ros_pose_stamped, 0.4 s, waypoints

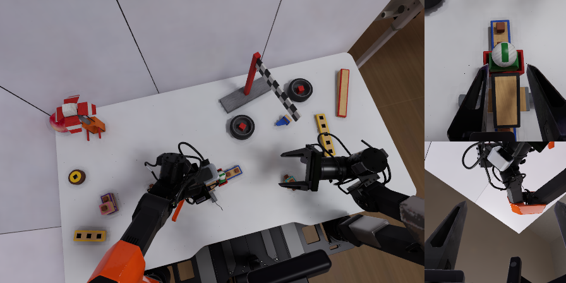R 223 -117 218, 23 97 -3, -81 18 -56, 79. L 262 60 113, 10 -71 -69, -99 -15 0, 35. Camera 177 86 823, 27 -7 -96, -26 -97 0
right_pose: {position: {x: 0.2226, y: -0.1167, z: 0.2185}, orientation: {x: -0.588, y: 0.409, z: 0.253, w: 0.650}}
right_gripper: {position: 0.0789}
left_pose: {position: {x: 0.2619, y: 0.0602, z: 0.1134}, orientation: {x: 0.697, y: -0.601, z: 0.295, w: 0.256}}
left_gripper: {position: 0.0352}

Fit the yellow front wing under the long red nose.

right_pose: {position: {x: 0.2227, y: -0.1166, z: 0.2185}, orientation: {x: -0.588, y: 0.409, z: 0.253, w: 0.651}}
right_gripper: {position: 0.0800}
left_pose: {position: {x: 0.2422, y: 0.1862, z: 0.1305}, orientation: {x: 0.696, y: -0.684, z: 0.176, w: 0.125}}
left_gripper: {position: 0.0396}
